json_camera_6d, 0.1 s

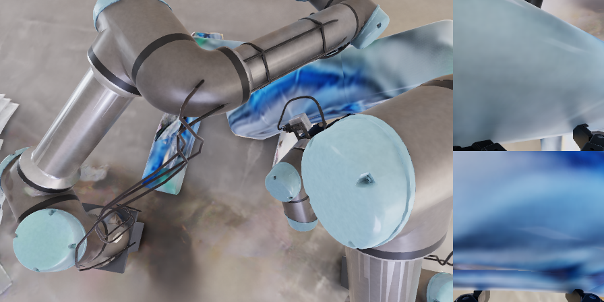R 314 -95 731, 64 -55 54, 55 -16 -82, 88. L 285 -193 760, 7 81 58, -90 -20 39, 88. Camera 937, -2 -28 -96
{"right": {"position": [0.314, -0.095, 0.731], "rotation": [-0.536, -0.821, -0.199, 0.549, -0.159, -0.820], "gripper": 0.088}, "left": {"position": [0.285, -0.193, 0.760], "rotation": [-0.436, 0.549, -0.713, -0.897, -0.204, 0.391], "gripper": 0.088}}

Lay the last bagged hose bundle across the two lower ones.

{"right": {"position": [0.310, -0.091, 0.732], "rotation": [-0.529, -0.818, -0.225, 0.600, -0.173, -0.781], "gripper": 0.088}, "left": {"position": [0.286, -0.191, 0.758], "rotation": [-0.456, 0.560, -0.692, -0.888, -0.227, 0.401], "gripper": 0.088}}
